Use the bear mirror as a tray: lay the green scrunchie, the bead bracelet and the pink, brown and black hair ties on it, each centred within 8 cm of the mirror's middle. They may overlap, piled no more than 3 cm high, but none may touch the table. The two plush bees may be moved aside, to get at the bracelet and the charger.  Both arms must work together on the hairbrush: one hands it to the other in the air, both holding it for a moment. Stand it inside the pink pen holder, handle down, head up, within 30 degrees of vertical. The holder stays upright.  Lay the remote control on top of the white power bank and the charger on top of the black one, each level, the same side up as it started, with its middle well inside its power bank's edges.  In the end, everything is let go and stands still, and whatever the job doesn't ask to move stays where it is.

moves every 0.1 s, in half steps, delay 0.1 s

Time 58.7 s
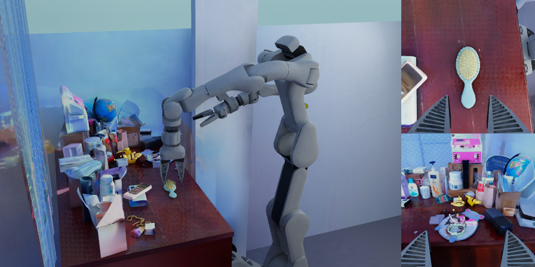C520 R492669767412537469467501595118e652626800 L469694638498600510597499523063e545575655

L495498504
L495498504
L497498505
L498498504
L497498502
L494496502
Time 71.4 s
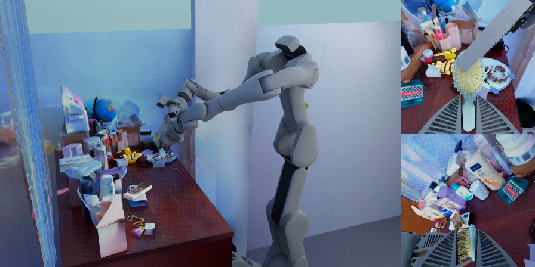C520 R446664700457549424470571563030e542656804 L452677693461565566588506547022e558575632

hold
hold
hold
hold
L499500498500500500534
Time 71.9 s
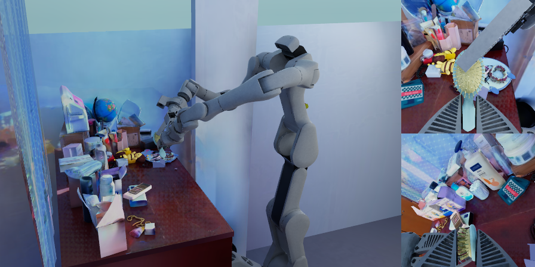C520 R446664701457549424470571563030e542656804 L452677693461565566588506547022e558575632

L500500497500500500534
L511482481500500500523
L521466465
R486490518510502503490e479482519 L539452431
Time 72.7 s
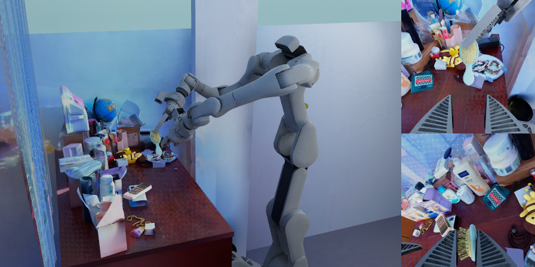C520 R442664708453558433470561574030e536651808 L462667677460564565587506549054e571568622

R431436587543510519490e422364592 L550506409500490497500
R420432596539514520490 L539512436500492497500
R418424596535514521490 L524504456
R430430576529512518490 L512502480
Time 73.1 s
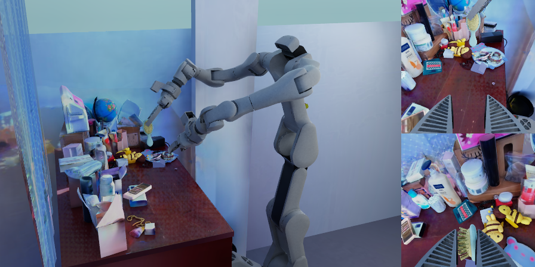C520 R430658726443571459470528591030e522627822 L472666659455564562584506554054e584570614

R432428566526510517490e468378530 L505504491
R431426557522510518490 L503504495
R433428551519510518490 L503504495
R420438560513506513490 L503506495
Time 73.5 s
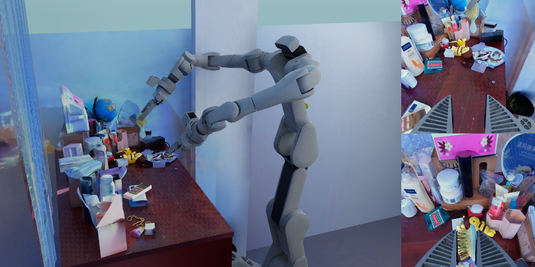C520 R420654739436573478473506596030e516607827 L472666658455564562584506555054e586570614

R402436573504504512490 L502506496
R407474579 L502504496
R412496575500502500504 L503506495
R422500562 L505506496
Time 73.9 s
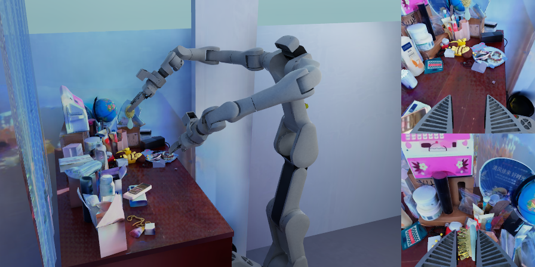C520 R402647754431570483475500597030e514599827 L472666657455564562583506555054e586570614

R436500548500500500490 L503506498
R458500531 L502506496
R471502521 L503506498
R485500507499500498504 L503506498
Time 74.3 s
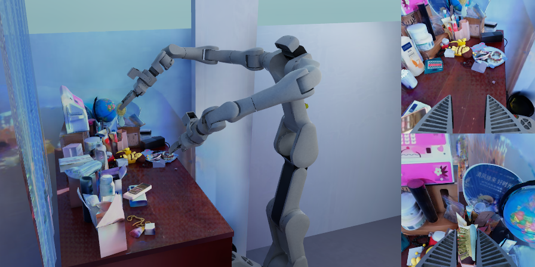C520 R391647763431570483476499597030e512598825 L472666657455564562583506555054e586570614

R496498501 L505506496
R500496497498500501490 L505506496
R500498497 L503506498
L503506498
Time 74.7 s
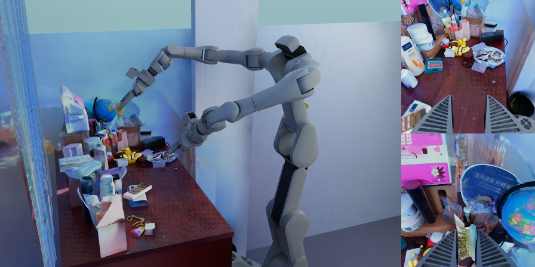C520 R390647764431571483476499597030e512598824 L472666657455564562583506555054e586570614

R499498498499500498504 L503506498
L503506498
R499496496498500501490 L503506498
R501498494 L503506498
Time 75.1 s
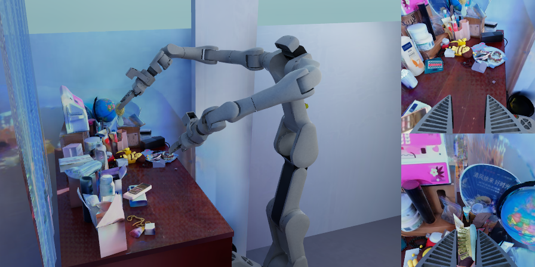C520 R389647764431571483476499597030e512598824 L472666657455564562583506555054e586570614

R499498496498500501504 L503504498
L502502499
R499498498499500498490
hold
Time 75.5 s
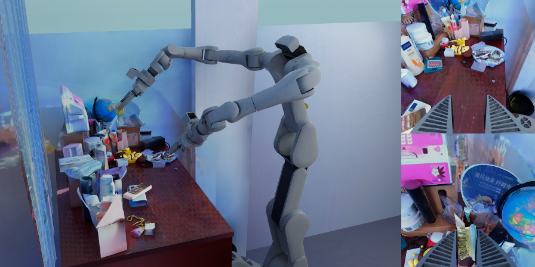C520 R390647764431571483476499597030e512598824 L473666657455564562584506554054e586570614

R500496497
R501496494498500501504
R501496494
R500498497498500501490
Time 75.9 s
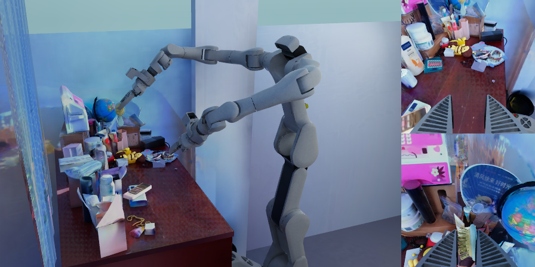C520 R390647764431571483476499597030e512598824 L473666657455564562584506554054e586570614

hold
R499498498497500500504
R498496497
R498496497498500501490
